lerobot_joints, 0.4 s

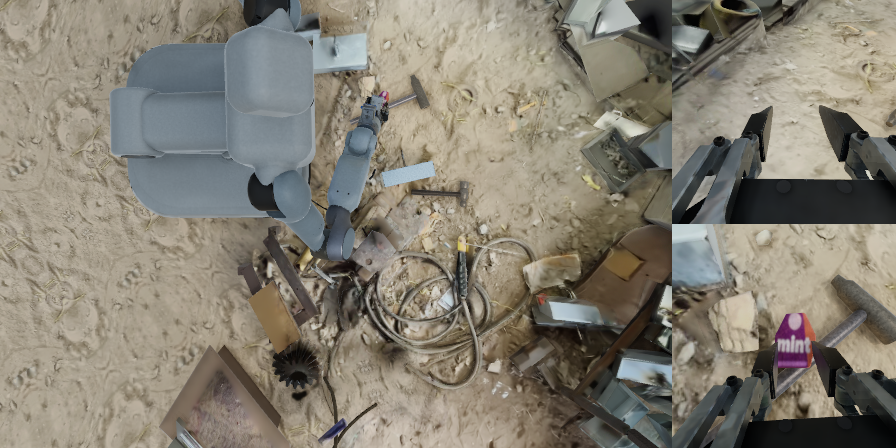R joints -40 63 -53 88 17 -27 0, 303 113 68, 29 56 -77, 95 -26 17, 33. L joints 95 -52 -59 -93 -23 18 37, 409 483 247, 77 -21 -60, -27 -96 -1, 44. Camera 162 -244 2022, -2 -4 -100, 100 -2 -2
{"right_j1.pos": -39.9, "right_j2.pos": 63.5, "right_j3.pos": -53.1, "right_j4.pos": 87.5, "right_j5.pos": 16.6, "right_j6.pos": -27.4, "right_j7.pos": 0.1, "right_grip.pos": 33, "left_j1.pos": 95.0, "left_j2.pos": -52.4, "left_j3.pos": -58.8, "left_j4.pos": -92.8, "left_j5.pos": -23.5, "left_j6.pos": 17.8, "left_j7.pos": 37.4, "left_grip.pos": 44}

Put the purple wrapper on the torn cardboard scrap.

{"right_j1.pos": -36.6, "right_j2.pos": 65.5, "right_j3.pos": -60.4, "right_j4.pos": 87.9, "right_j5.pos": 13.5, "right_j6.pos": -27.4, "right_j7.pos": -2.9, "right_grip.pos": 17, "left_j1.pos": 95.0, "left_j2.pos": -52.4, "left_j3.pos": -58.8, "left_j4.pos": -92.8, "left_j5.pos": -23.5, "left_j6.pos": 17.8, "left_j7.pos": 37.4, "left_grip.pos": 43}
